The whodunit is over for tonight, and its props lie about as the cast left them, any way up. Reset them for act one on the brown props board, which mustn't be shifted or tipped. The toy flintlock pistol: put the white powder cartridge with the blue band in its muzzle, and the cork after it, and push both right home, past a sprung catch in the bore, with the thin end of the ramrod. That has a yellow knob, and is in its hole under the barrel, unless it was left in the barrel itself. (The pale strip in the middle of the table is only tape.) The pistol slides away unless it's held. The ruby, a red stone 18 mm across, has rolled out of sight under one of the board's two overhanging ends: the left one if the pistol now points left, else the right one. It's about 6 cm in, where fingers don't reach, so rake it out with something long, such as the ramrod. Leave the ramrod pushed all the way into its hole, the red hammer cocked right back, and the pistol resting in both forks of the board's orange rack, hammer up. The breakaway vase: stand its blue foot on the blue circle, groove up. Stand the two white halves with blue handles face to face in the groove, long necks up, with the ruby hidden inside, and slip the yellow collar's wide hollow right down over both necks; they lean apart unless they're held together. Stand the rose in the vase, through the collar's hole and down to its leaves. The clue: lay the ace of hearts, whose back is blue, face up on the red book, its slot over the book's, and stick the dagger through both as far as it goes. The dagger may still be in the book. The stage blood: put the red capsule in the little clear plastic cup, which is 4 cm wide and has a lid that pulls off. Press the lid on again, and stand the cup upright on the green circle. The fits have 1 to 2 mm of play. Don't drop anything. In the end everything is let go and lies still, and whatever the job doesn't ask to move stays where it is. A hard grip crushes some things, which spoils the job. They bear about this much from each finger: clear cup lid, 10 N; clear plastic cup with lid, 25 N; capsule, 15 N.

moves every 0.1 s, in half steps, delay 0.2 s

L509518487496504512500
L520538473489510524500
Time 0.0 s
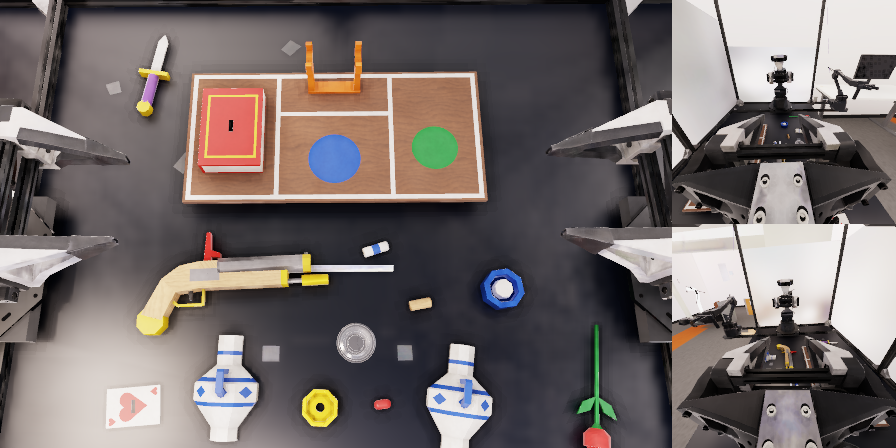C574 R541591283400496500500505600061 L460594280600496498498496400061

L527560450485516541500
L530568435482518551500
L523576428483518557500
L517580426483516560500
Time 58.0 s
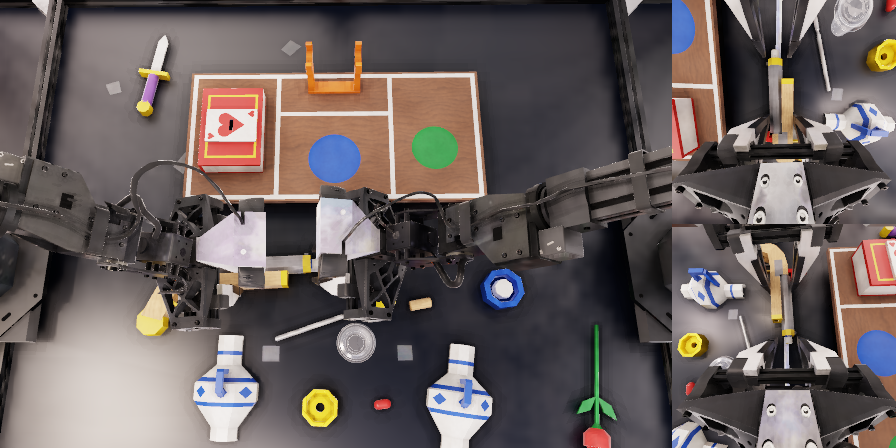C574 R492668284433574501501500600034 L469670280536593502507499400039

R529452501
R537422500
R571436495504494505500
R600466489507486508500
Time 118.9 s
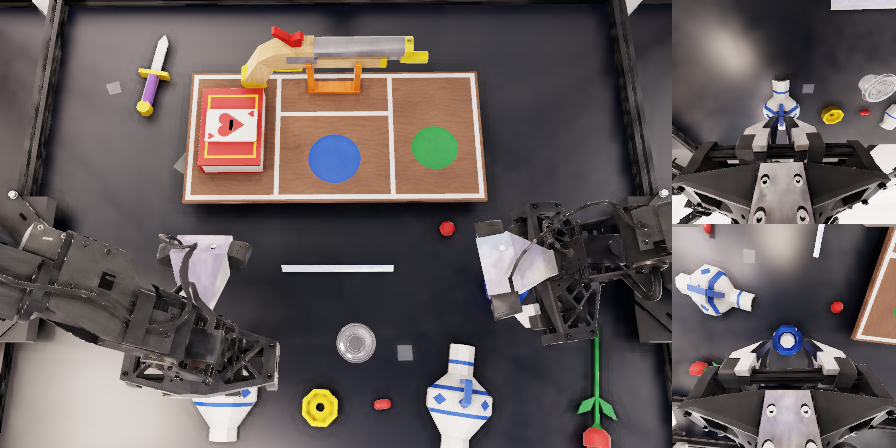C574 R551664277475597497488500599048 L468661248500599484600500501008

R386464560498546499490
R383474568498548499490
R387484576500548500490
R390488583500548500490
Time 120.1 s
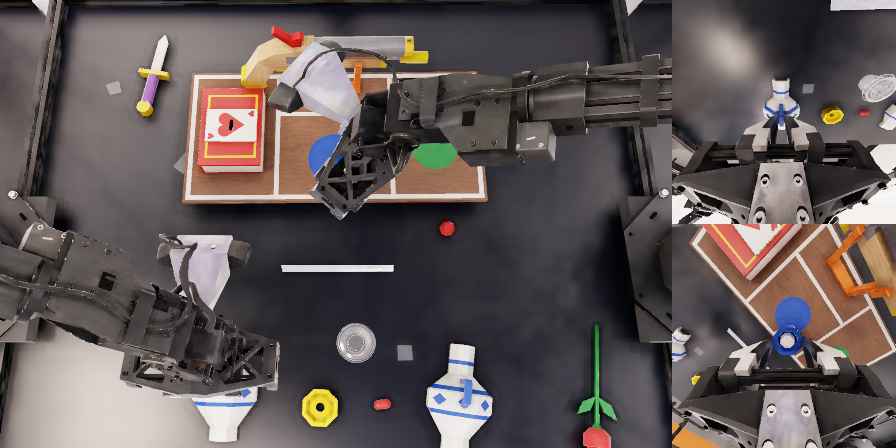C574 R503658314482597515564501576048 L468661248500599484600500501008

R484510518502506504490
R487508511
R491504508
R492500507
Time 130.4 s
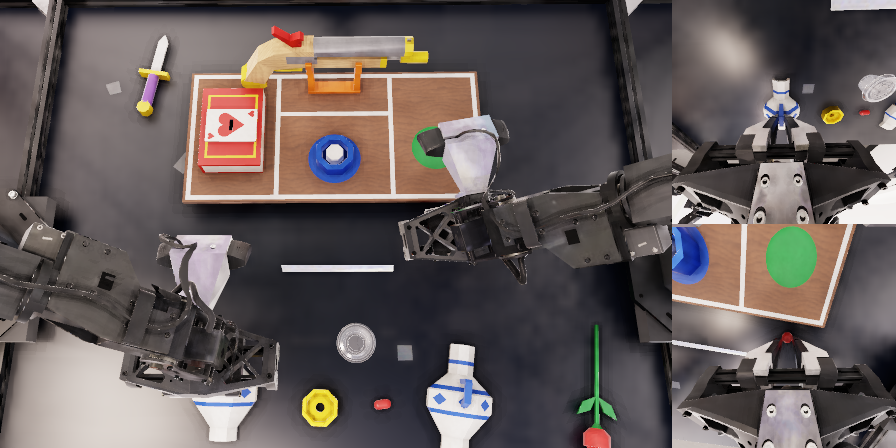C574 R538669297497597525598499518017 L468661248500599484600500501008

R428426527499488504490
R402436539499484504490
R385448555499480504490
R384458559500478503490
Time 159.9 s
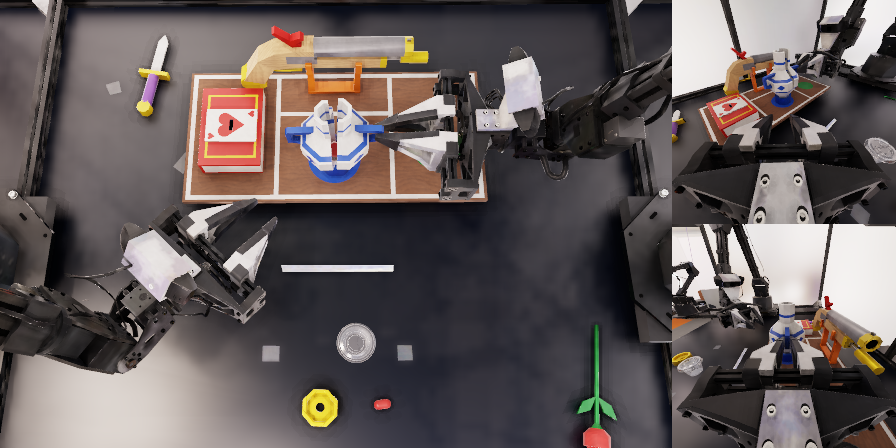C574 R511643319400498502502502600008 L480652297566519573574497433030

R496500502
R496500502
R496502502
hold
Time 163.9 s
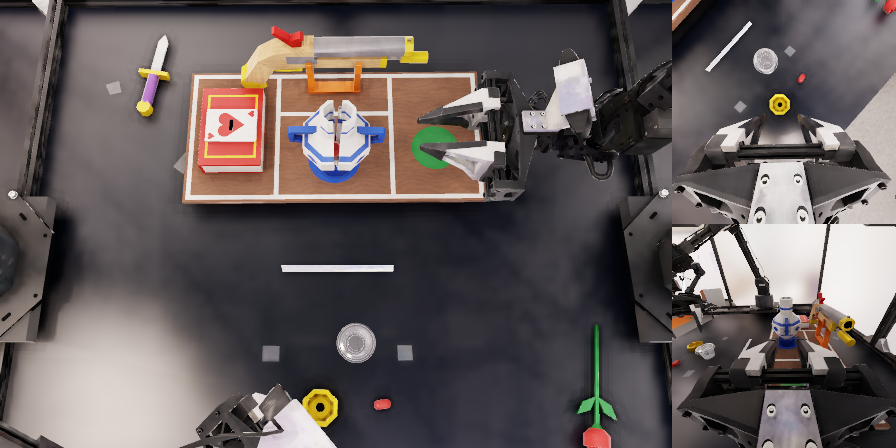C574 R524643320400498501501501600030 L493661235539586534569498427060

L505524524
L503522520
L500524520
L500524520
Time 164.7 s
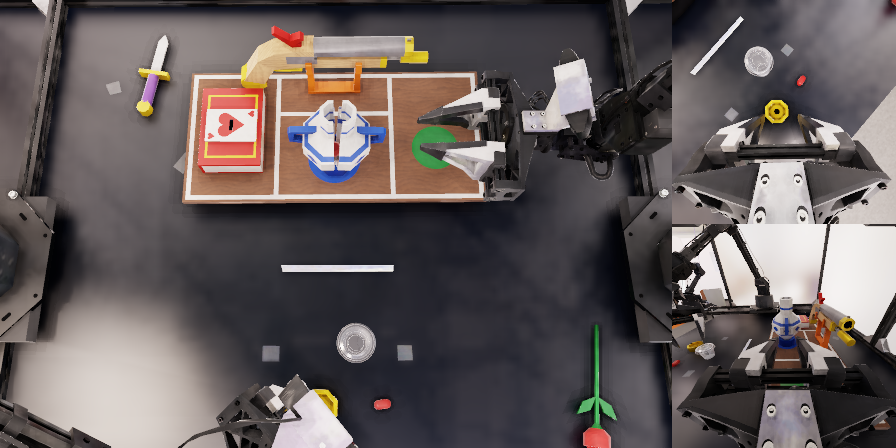C574 R524643320400498501501501600030 L496668236540585533568497427060

L497510515
L495506514
L495506514
L495506514
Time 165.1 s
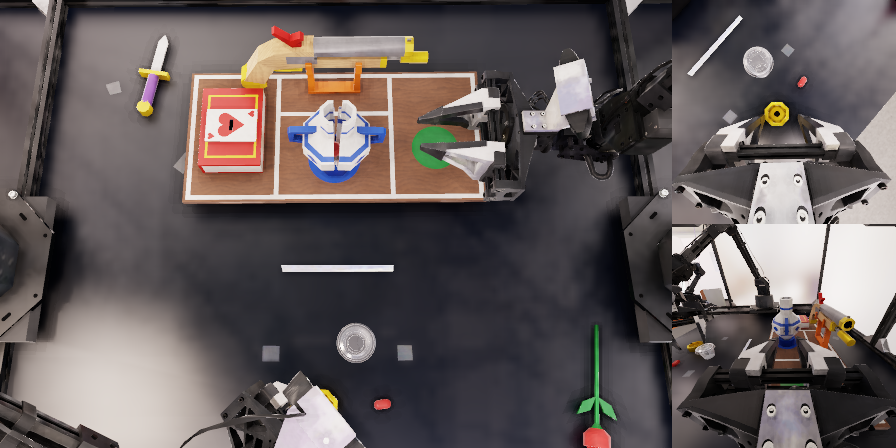C574 R524643320400498501501501600030 L497669237540585534568497427060

L494506515
L498504513
L498502506
hold
hold
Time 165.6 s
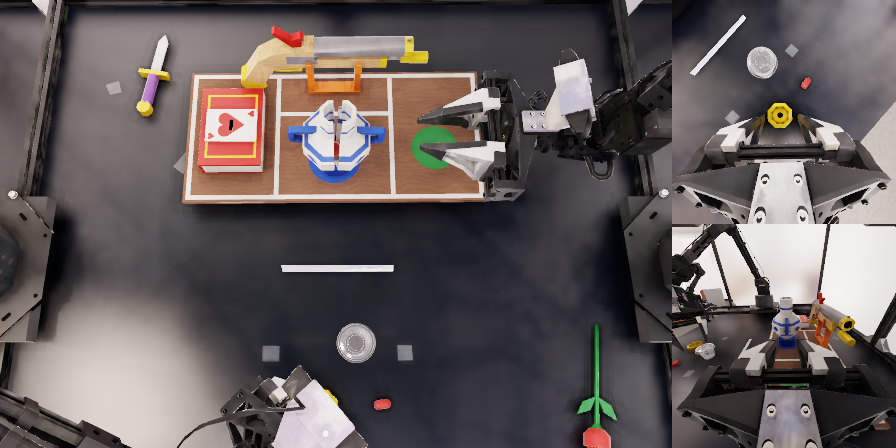C574 R524643320400498501501501600030 L496670239539586534569498428060

hold
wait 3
L499500502500500500469
L500500500500500500469
L500500500500500500481
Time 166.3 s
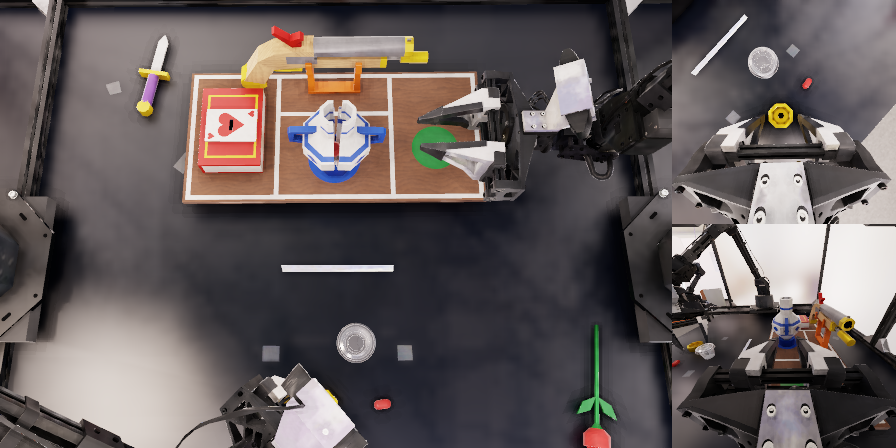C574 R524643320400498501501501600030 L496670239538586535569498428054

L501498498498500499488
L503498500498500499488
L501498498500500500488
L501498498
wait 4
R498500499500500500531 L500482500
R500502500500500500531 L500462500
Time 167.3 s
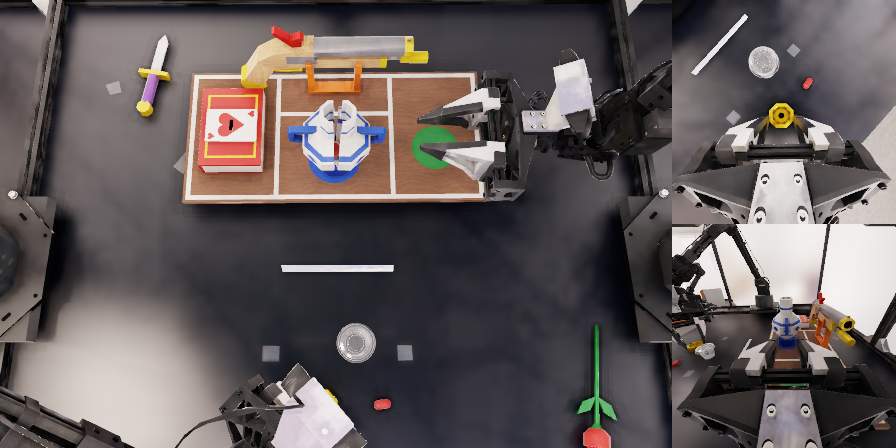C574 R524643320400498501501501600030 L496670239538586535569498428042

R500502500500500500519 L508434509499494492490
L518410516499490484490
L535398541495478466490
L547396564494466451490
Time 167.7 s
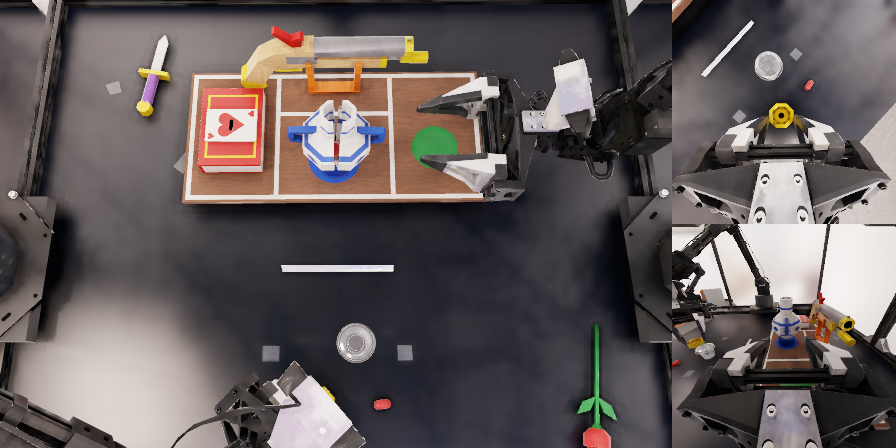C574 R524643320400498501501501600060 L495667240537586536570499429042

L549404581492462444490
L543418586493464442490
L537422582491466441490
L533424579490470443490
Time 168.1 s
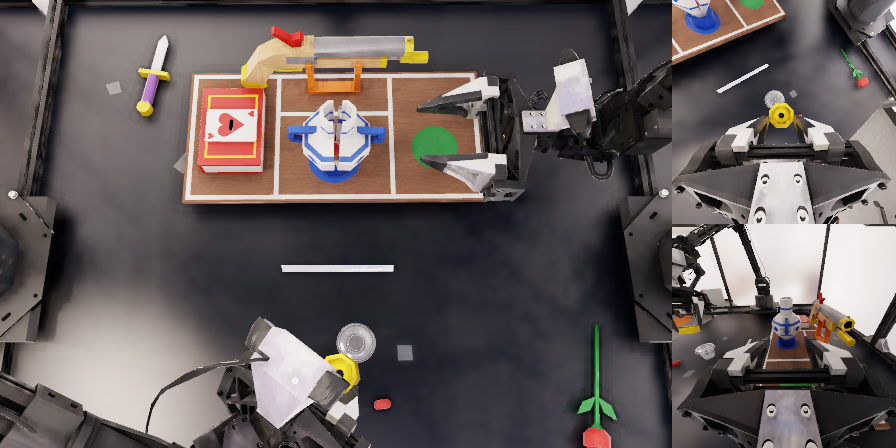C574 R524643320400498501501501600060 L503649251552575542581474447042

L529424576487474441490
L525424573485478439490
L519426569479482440490
L515428563479488440490
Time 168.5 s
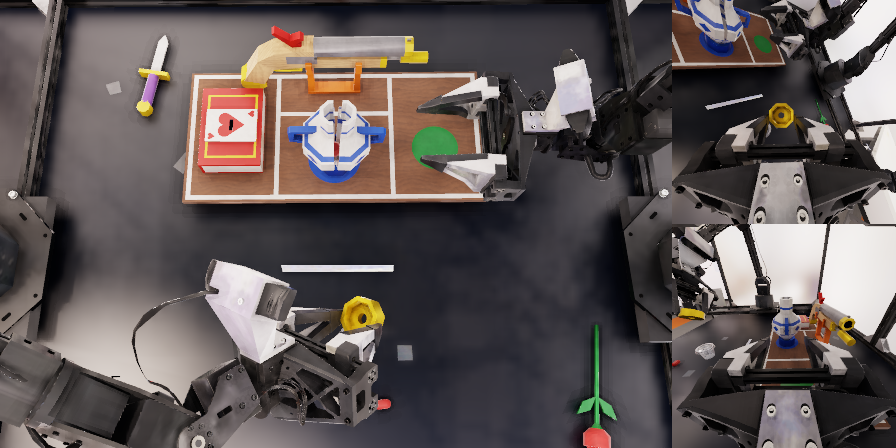C574 R524644319400498501501501600060 L509636265566557549574440469042

R489486482496502495500 L508438556476492445490
R478474462493506490500 L504446548475496447490
R473450428483510485500 L497454538471502451490
R477438406473512485500 L493462530470506456490
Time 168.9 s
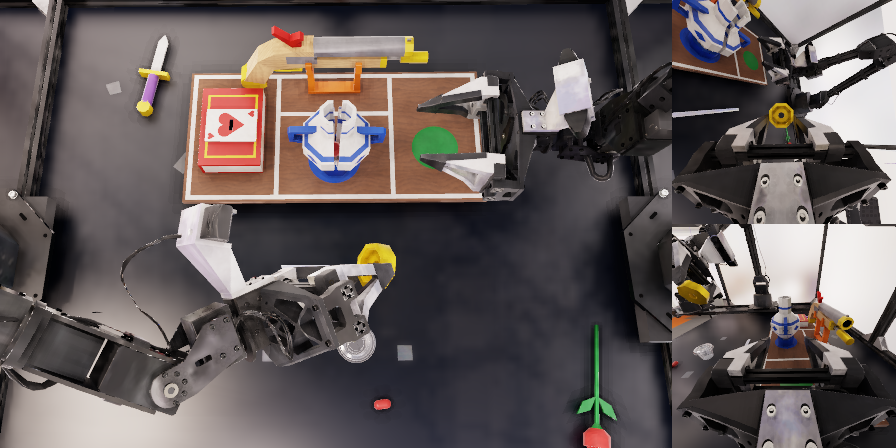C574 R524643319400500503503502600060 L512624276578539549549413490042

R488436404465516487500 L488472523468508462490
R498442414460520490500 L484484518468510466490
R491450428459520492500 L479496512466514472490
R480456436458520494500 L474506505464516478490
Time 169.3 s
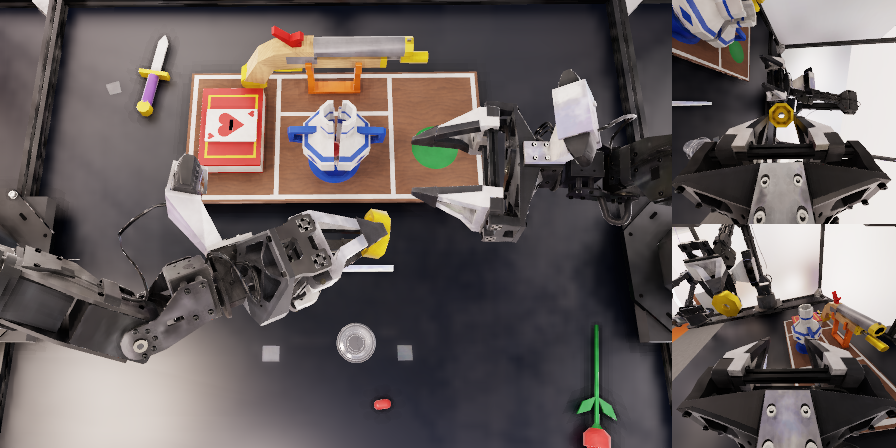C574 R520634304401510510512518598060 L510618282588525541522403513042

R463460438460516493500 L472516501466516485490
R447458436465512494500 L470524497467516491490
R450462436472506494500 L469530495471514496490
R457466436474502495500 L471532496476512499490
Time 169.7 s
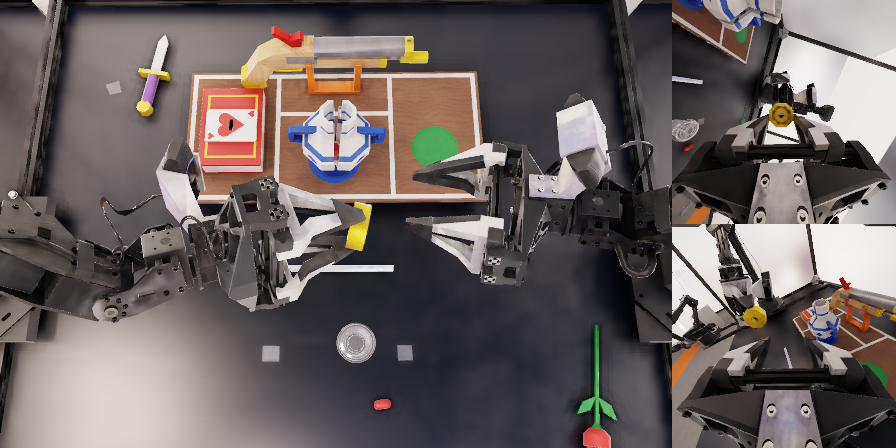C574 R517628293403519518524538589060 L506618283594521529509408537042

R469472447481498499500 L476528495483510503490
R475474457484498501500 L481528496489508504490
R483478473492498501500 L487522498495504504490
R487480483 L493512500
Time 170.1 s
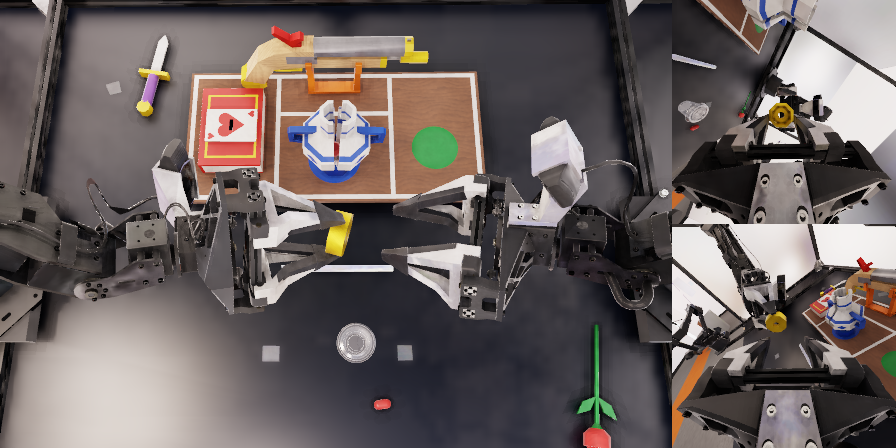C574 R512626284405526517528549583060 L502622283595523519510415551042

R490482490 L496508499
R489480492499498504500 L496508502
R489480492501498506500 L497508500
R490480490501498506500 L496508502
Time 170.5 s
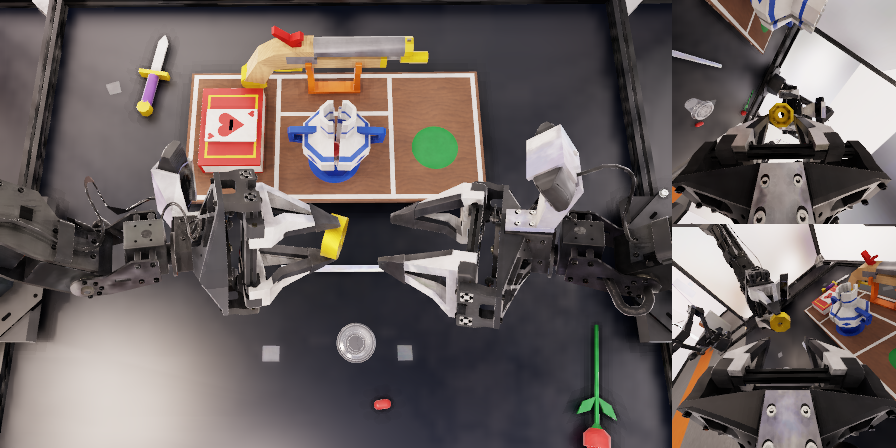C574 R512626283405527516528551581060 L501623282595524518511416553042

R493486492 L496506502
R495490494 L498504499
R497494498 L500502503
L502502501
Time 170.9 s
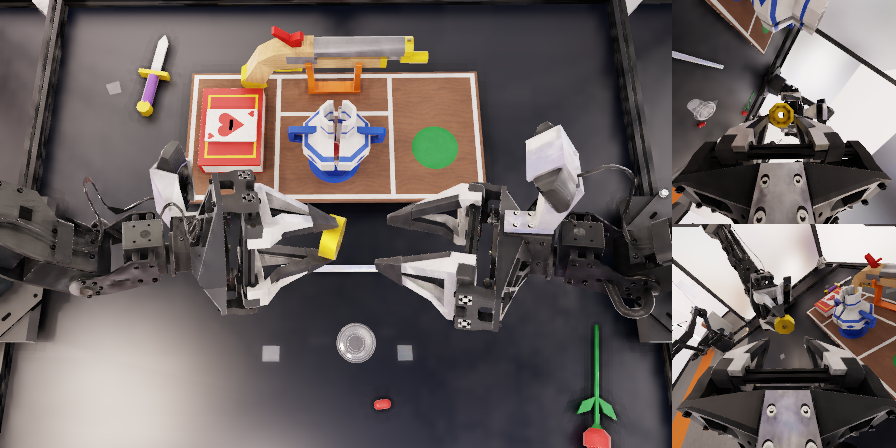C574 R511624282405526516527551581060 L501624283595524518512416552042

hold
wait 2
R480500503
R465504504
R468510506
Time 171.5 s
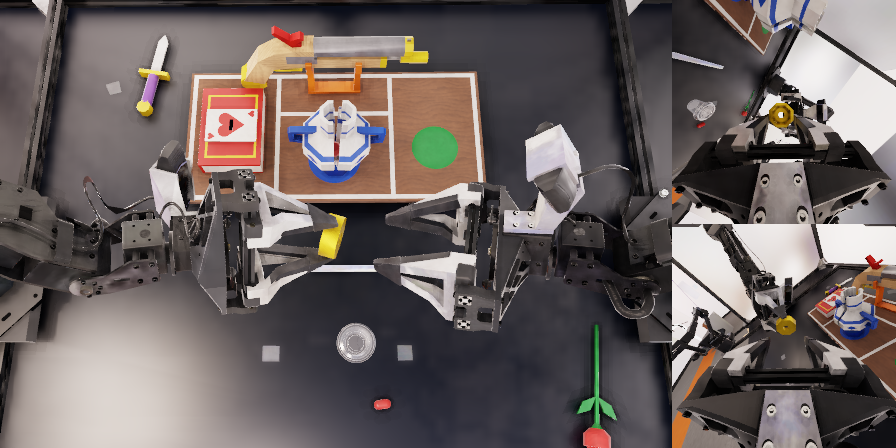C574 R510623281404525515526551582060 L500624283595524518511416552042

R472514511
R472514514
R473514513
R483514513
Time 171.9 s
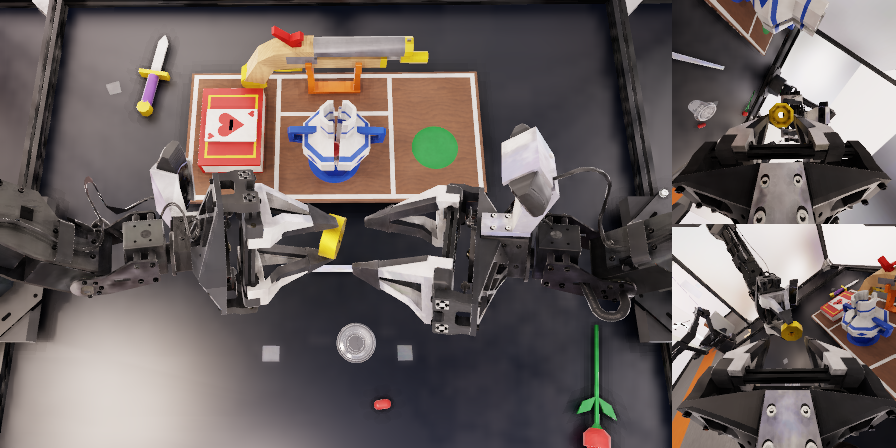C574 R504623281404524514525551582060 L501624283595524518512416552042

R486512512
R485512514
R483512513
R483514513
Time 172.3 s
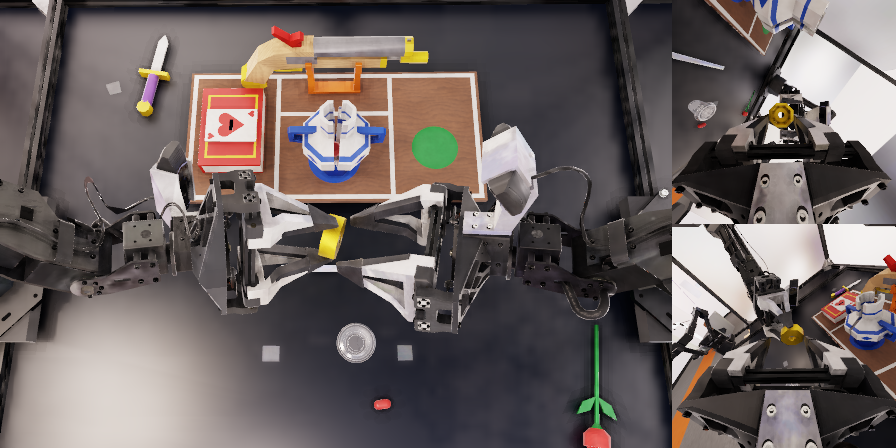C574 R501623281404524514525551583060 L501624283595524518512416552042

R483514513
R489510512
R494508511
R498508509
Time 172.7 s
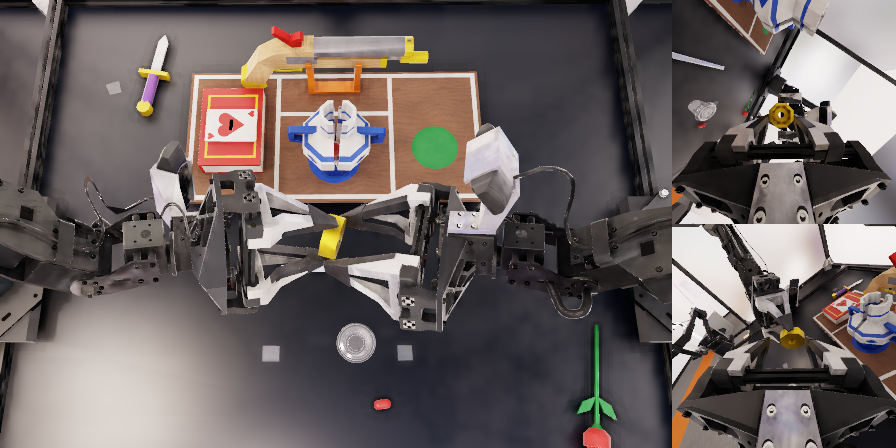C574 R498624282404524514525551583060 L501624283595524518512416552042

R500508510
R500508510
R500506510
R500506507
R499504504
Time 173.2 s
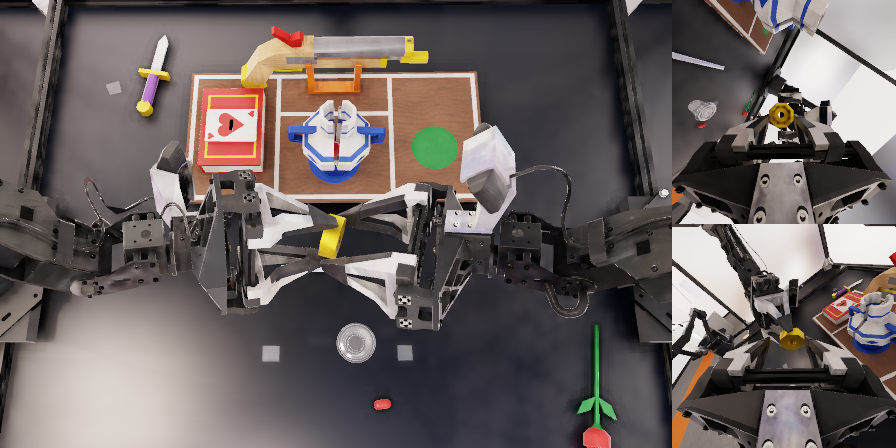C574 R498625282404524514525551582060 L501624283595524518512416552042

hold
hold
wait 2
R502500501502500501469
R500500500502498501469
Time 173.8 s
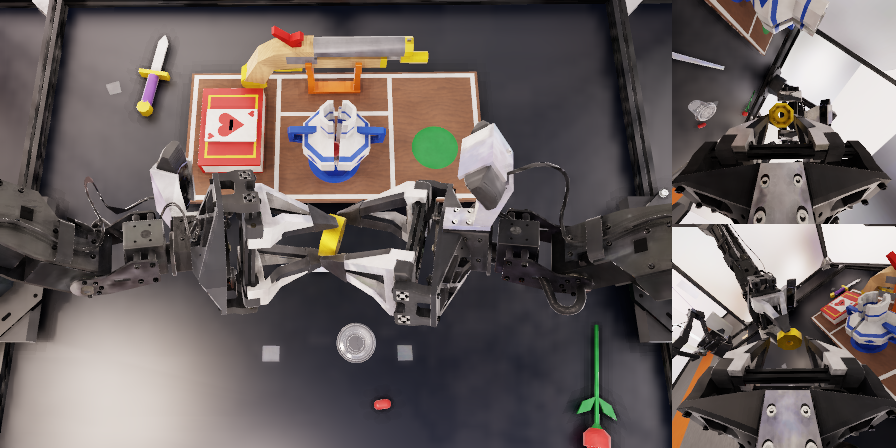C574 R498625283404525515526551582060 L501624283595524518512416552042

R500500500502498501481
R500498497502498501488
R501498498502500501488
R500500497502498501488
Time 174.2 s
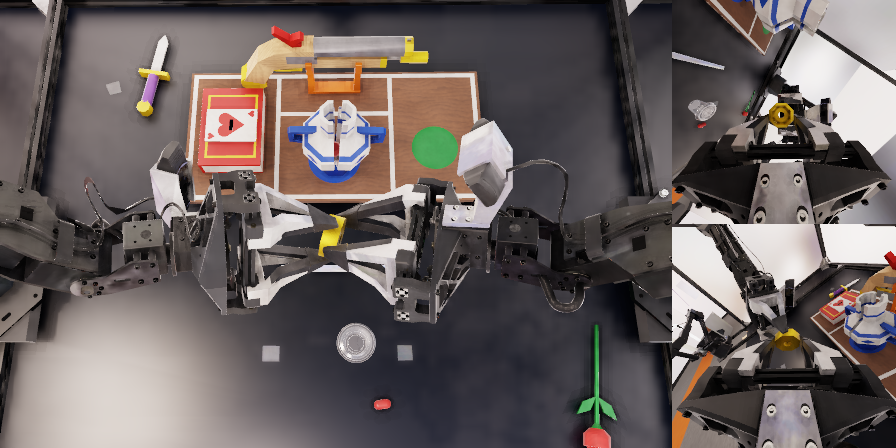C574 R498626284404525515526551582042 L501624283595524518512416552042

R500498497
hold
R501498496
R501498496
R501498496
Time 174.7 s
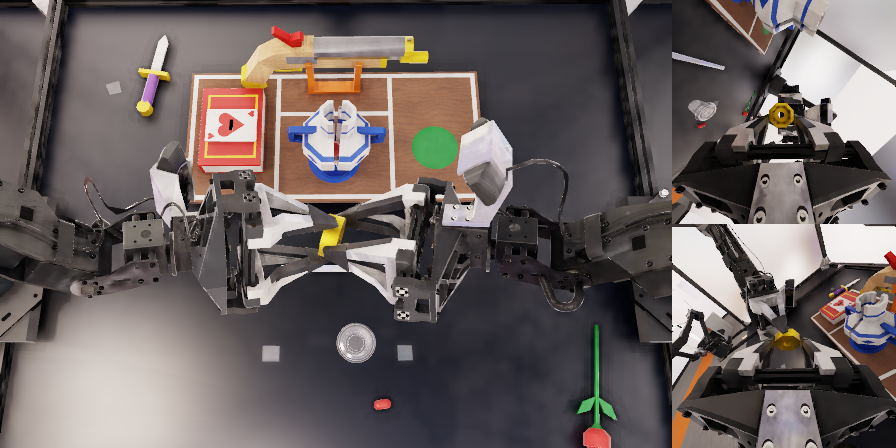C574 R498626284404525515526551582042 L500624283595524518512416552042

R501498496
R501498496
R501498496
R501498496 L500500500500500500519
R501498496 L500498500500500500519
R501498496 L500498500500500500514
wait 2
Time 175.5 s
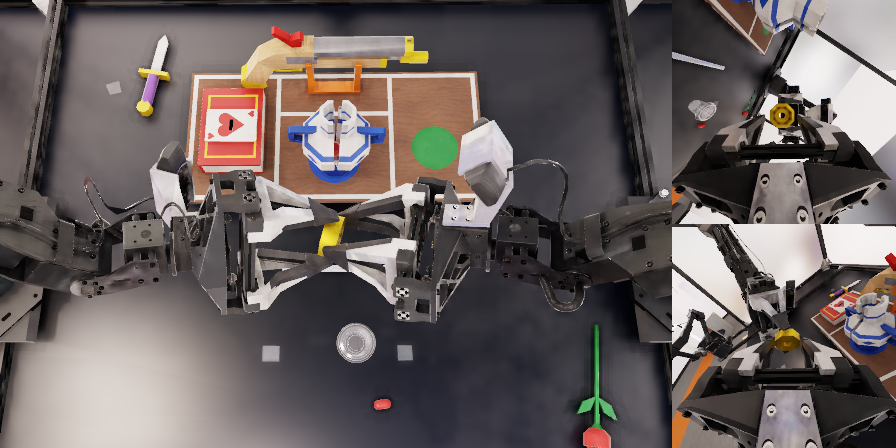C574 R498625284404524515526551582042 L500624283595525518512416552059

hold
R501504498
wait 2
R514500498 L487496498
R527496497498500499490 L474492495
R563486489492500494490 L450486493503498500500
R593478482489498492490 L431486489506498502500
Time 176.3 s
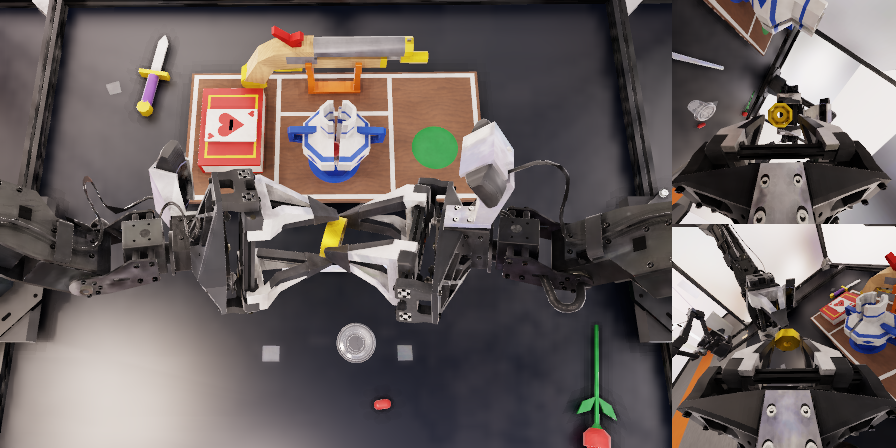C574 R499626283404525515526551582042 L500623283595524518511416552060

R563496479471496476490 L458492509524490508500
R520520480456494462490 L493496532539482514500
R496534489448496452490 L513508547545474523500
R490526500447500451490 L520512547545474526500
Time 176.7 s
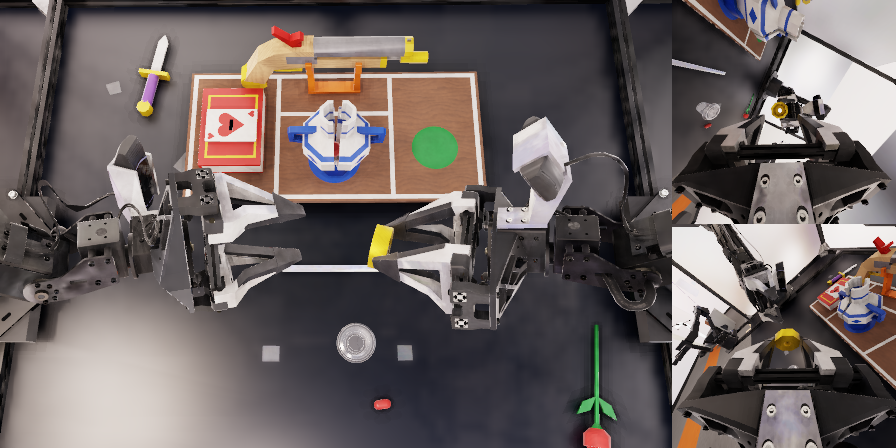C574 R510625279407535509529558576042 L493620284594524525511410543060

R500518510451504449490 L517522537542476534500
R509514514452508447490 L514528535542478541500
R524510525461510442490 L505536526537482547500
R533504532464514441490 L502542521534484552500
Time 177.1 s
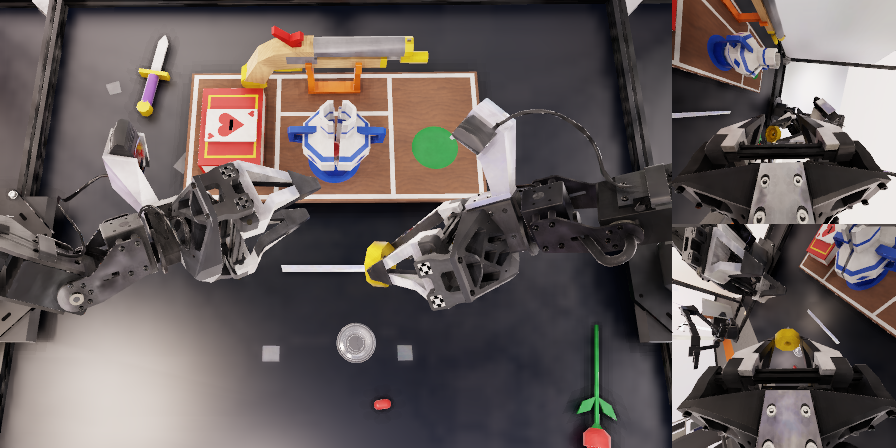C574 R510632278422563492549568555042 L496622293584529546524404517060

R549494538466518438490 L501544513530486557500
R557484544471522439490 L501542508529488559500
R569476548473526438490 L508532513532486558500
R576470551476528438490 L515518521536484556500
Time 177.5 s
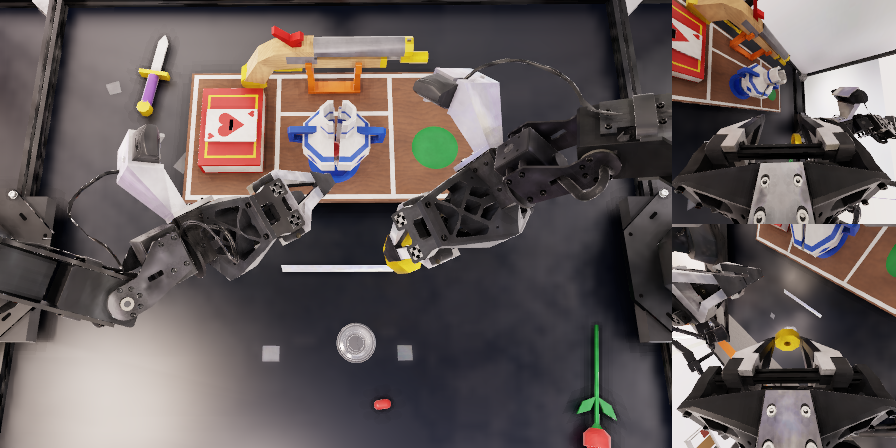C574 R518634282449584481576554535042 L496628297567542561555416498060

R578464550481528441490 L521504528538480556500
R576460549485528447490 L525494531540478554500
R568458540489526454490 L517492530537474554500
R558462536491522461490 L511494528531472555500
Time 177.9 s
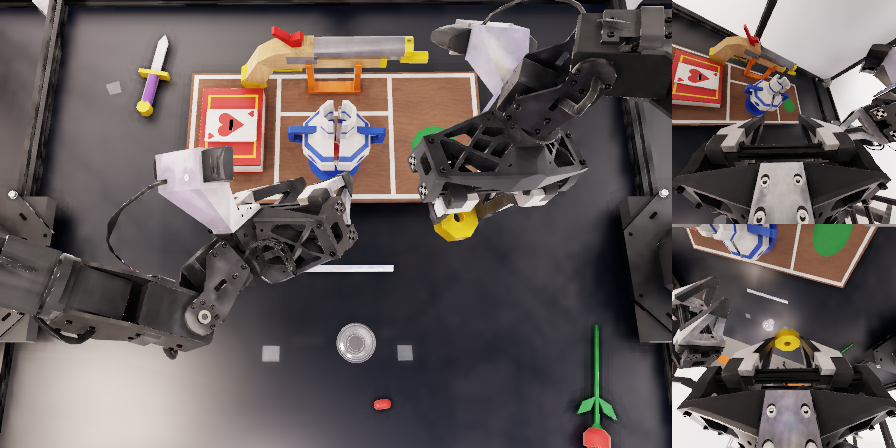C574 R532629289479595475596525515042 L499631301544547577582443488060

R545468526494516471490 L503496522525474553500
R533474519497514478490 L499500519519476551500
R518482513497508488490 L497504518512480541500
R506488509498504496490 L494508518506484532500
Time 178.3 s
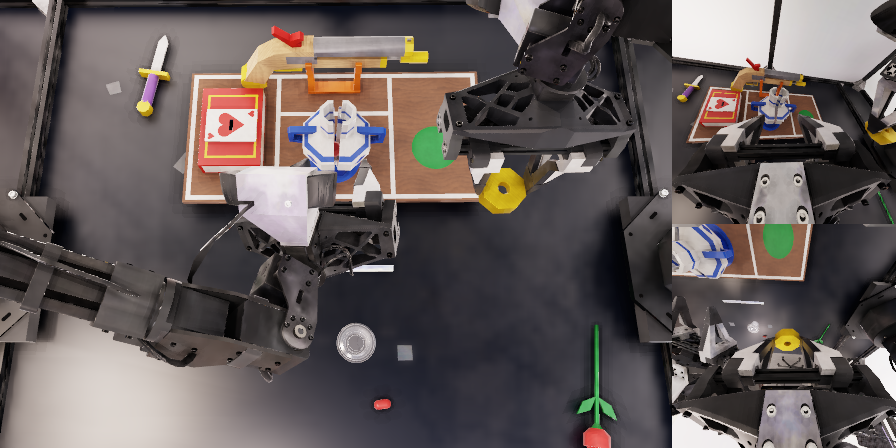C574 R542624294497596473600504503042 L502631305516541590597478492060

R501492506 L497506520503490517500
R499492504 L499504522502494507500
R499494504 L499500514
R499492504 L500498507
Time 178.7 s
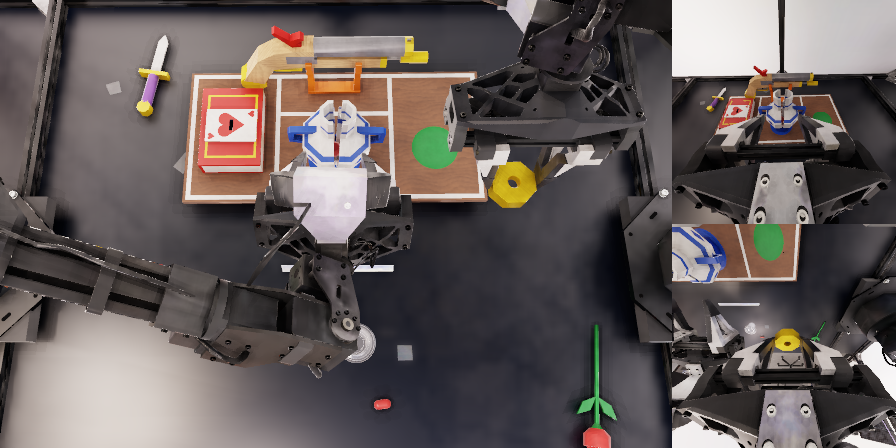C574 R544623295500596472600500501042 L501634308501540592600497500060

R499494502 L500494503
L502494501
L502494501
L500494503
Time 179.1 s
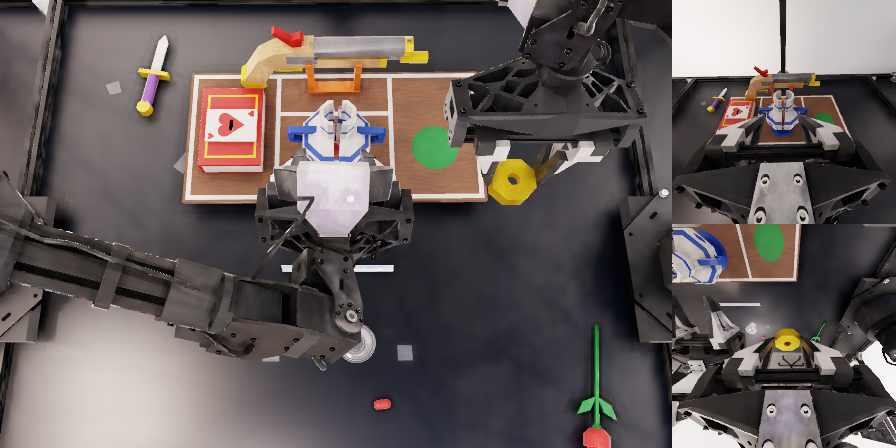C574 R544623296500596472600500501042 L501634310500540592600498501060

L500496503
hold
hold
hold
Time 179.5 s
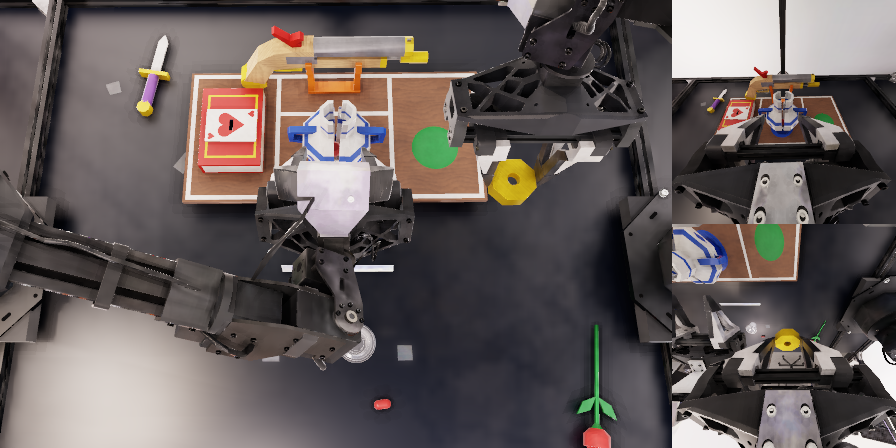C574 R544622295500596472600500501042 L501634310500539592600498500060

L500506517
L500512530
L500518537
L496516529
L496516522
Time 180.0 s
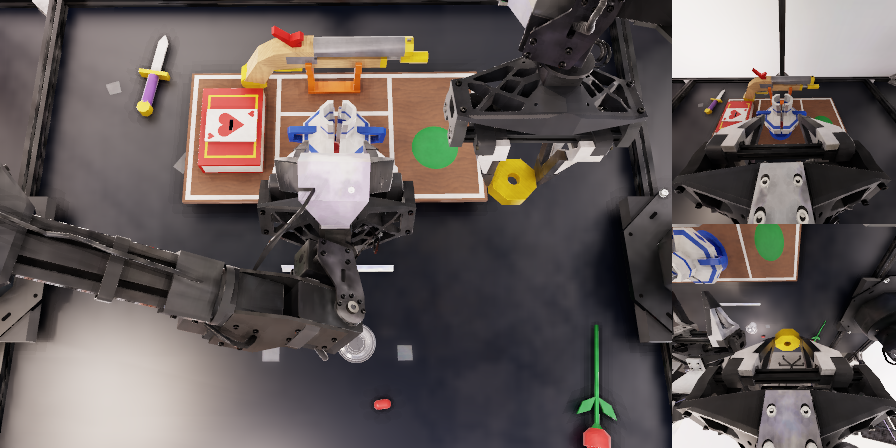C574 R544622296500596472600500500042 L502634313501539592600496501060

L497516515
L497516515
L495516516
L497518515
